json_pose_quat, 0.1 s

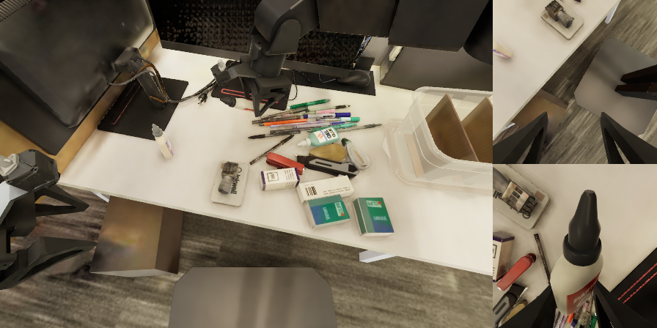R 574 7 104, -10 18 -98, 91 42 -2, 37. L 292 243 171, 24 -43 -87, -87 -50 0, 56. Base. Camera 219 26 461, 50 0 -87, 0 -100 0
{"right": {"position": [0.574, 0.007, 0.104], "rotation": [0.092, -0.537, -0.837, -0.049], "gripper": 0.037}, "left": {"position": [0.292, 0.243, 0.171], "rotation": [0.128, 0.837, -0.486, 0.219], "gripper": 0.056}, "base": [0.000, 0.000, 0.000]}

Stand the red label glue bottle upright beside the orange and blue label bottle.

{"right": {"position": [0.575, 0.028, 0.102], "rotation": [0.138, -0.542, -0.823, -0.096], "gripper": 0.000}, "left": {"position": [0.292, 0.243, 0.170], "gripper": 0.057}}
